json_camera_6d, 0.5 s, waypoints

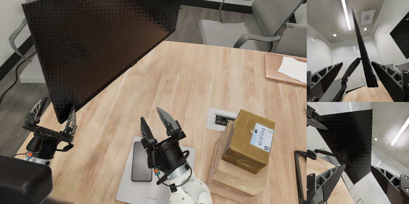R -2 44 621, -43 -87 22, 63 -47 -62, 70. L -290 9 643, 33 -94 5, 94 33 6, 79. Camera 839, 0 -59 -81
{"right": {"position": [-0.002, 0.044, 0.621], "rotation": [-0.646, 0.129, -0.752, 0.628, -0.471, -0.620], "gripper": 0.070}, "left": {"position": [-0.290, 0.009, 0.643], "rotation": [0.068, -0.025, -0.997, 0.942, 0.332, 0.056], "gripper": 0.079}}

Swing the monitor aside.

{"right": {"position": [0.034, 0.039, 0.602], "rotation": [-0.747, 0.143, -0.649, 0.474, -0.569, -0.672], "gripper": 0.069}, "left": {"position": [-0.357, -0.018, 0.658], "rotation": [0.063, -0.003, -0.998, 0.946, 0.319, 0.059], "gripper": 0.079}}
